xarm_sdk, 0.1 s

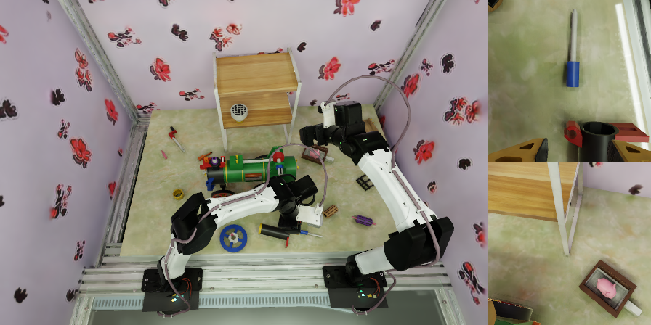R 413 -195 281, 73 20 -65, 26 -97 -1, 93. L 158 -117 96, -9 -34 -94, -97 24 1, 37. Camera -129 44 961, 53 1 -85, -1 -100 -2
right.set_servo_cartesian([412.7, -195.3, 280.9, -179.5, -49.6, 14.7])
right.set_gripper_position(850)
left.set_servo_cartesian([158.4, -116.6, 96.4, 179.6, -20.6, -104.0])
left.set_gripper_position(338)

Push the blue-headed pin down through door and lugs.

right.set_servo_cartesian([412.6, -195.3, 280.7, -179.5, -49.6, 14.7])
left.set_servo_cartesian([158.6, -126.7, 90.5, 180.3, -18.9, -105.1])
left.set_gripper_position(336)
